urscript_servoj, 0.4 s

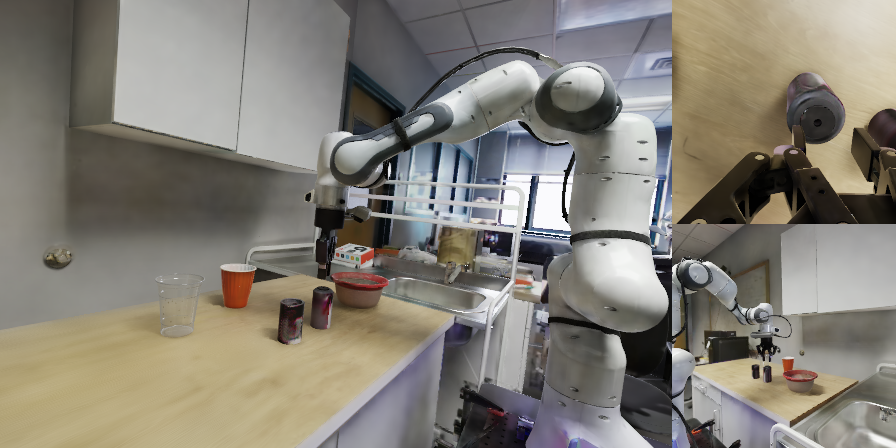R joints 16 0 -9 -120 -1 121 -15, 541 67 289, 1 1 -100, -39 92 0, 41. Camera 85 741 464, 54 -84 -6, -83 -54 9
servoj([0.2749, -0.0012, -0.1525, -2.0963, -0.0116, 2.1060, -0.2684])
rq_move(137)

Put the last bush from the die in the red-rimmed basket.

servoj([0.2728, 0.0320, -0.1555, -2.1164, -0.0153, 2.1428, -0.2271])
rq_move(135)
